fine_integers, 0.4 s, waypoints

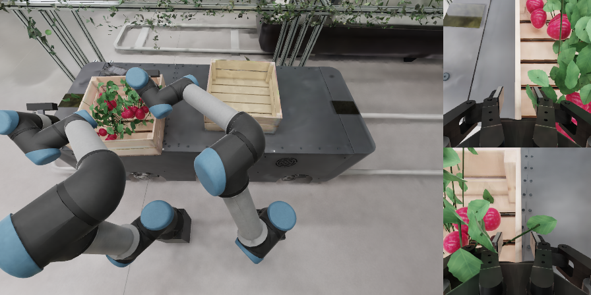R 564 319 133, 54 4 -84, 7 -100 -1, 39. L 367 673 137, 57 4 -82, 7 -100 0, 39. Camera -151 9 832, 51 -2 -86, 0 -100 2
56447,31895,13288,-29854,-1073,-8853,3856,36672,67269,13719,-29747,-993,-9372,3856

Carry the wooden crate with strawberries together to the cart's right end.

56510,31645,12298,-29909,-1101,-8900,0,36579,67258,12591,-29744,-990,-9375,0
